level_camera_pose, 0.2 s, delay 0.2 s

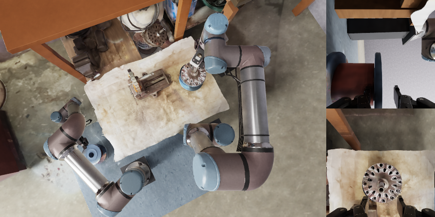R 185 913 397, 0 100 1, 42 1 -91, 51. L -557 1440 -50, 64 -11 -76, -13 -99 4, 41. Camera 1559, 0 99 16, 100 0 0
R546728349500600501542501409051 L361860237564489424487401504041

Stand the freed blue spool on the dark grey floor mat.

R546728349500600501542501409050 L356862243564489424487401503064
